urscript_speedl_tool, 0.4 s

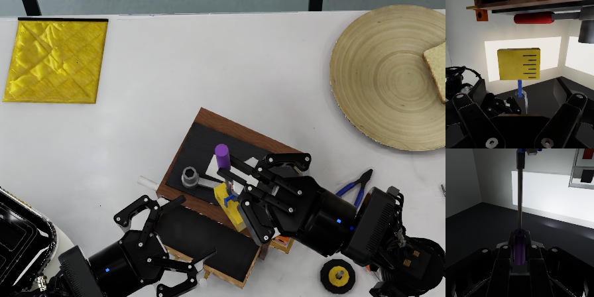R 10 806 256, -87 -19 46, -47 -1 -88, 15. L -32 950 219, 86 -1 51, -51 0 86, 86. Camera 1175, 0 94 33, 100 0 0

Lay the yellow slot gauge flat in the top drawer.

speedl(in_tool([0.000, 0.000, 0.000, 0.00, 0.00, 0.00]), a=5) # right
rq_move(255) # right
speedl(in_tool([0.024, 0.007, -0.002, 0.00, 0.01, 0.00]), a=5) # left
rq_move(2) # left
